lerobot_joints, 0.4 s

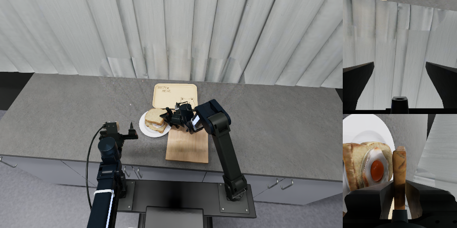R joints 29 135 62 46 -34 75, 414 91 94, 38 84 -38, 16 34 92, 14. L joints 5 15 1 6 7 -5, 257 252 257, 98 0 -19, -2 99 -11, 84. Camera -190 -1 996, 57 3 -82, 3 -100 -2
{"right_j1.pos": 29.3, "right_j2.pos": 135.3, "right_j3.pos": 61.8, "right_j4.pos": 46.2, "right_j5.pos": -34.3, "right_j6.pos": 74.7, "right_grip.pos": 17, "left_j1.pos": 5.3, "left_j2.pos": 14.9, "left_j3.pos": 0.7, "left_j4.pos": 6.0, "left_j5.pos": 6.9, "left_j6.pos": -5.1, "left_grip.pos": 100}

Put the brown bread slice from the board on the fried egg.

{"right_j1.pos": 29.0, "right_j2.pos": 137.2, "right_j3.pos": 62.0, "right_j4.pos": 47.6, "right_j5.pos": -34.4, "right_j6.pos": 74.7, "right_grip.pos": 14, "left_j1.pos": 13.3, "left_j2.pos": 47.4, "left_j3.pos": 6.9, "left_j4.pos": 20.2, "left_j5.pos": 22.1, "left_j6.pos": -7.5, "left_grip.pos": 87}
